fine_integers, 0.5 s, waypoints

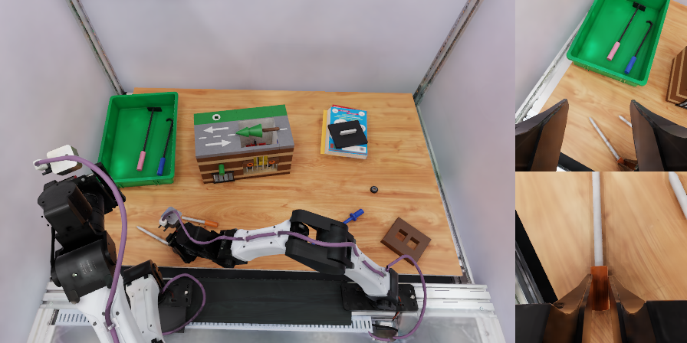R 126 263 22, 30 77 -56, 87 -47 -18, 16. L 161 375 336, 85 39 -34, 44 -89 7, 56. Camera -164 19 960, 51 1 -86, 2 -100 0
12584,26284,2166,-20595,-10990,-9449,1635,16075,37513,33628,-23427,-6101,-16697,5618

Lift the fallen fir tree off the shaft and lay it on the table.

14152,19370,10927,-19217,-11668,-11174,0,23614,29953,30514,-26353,428,-17351,5566
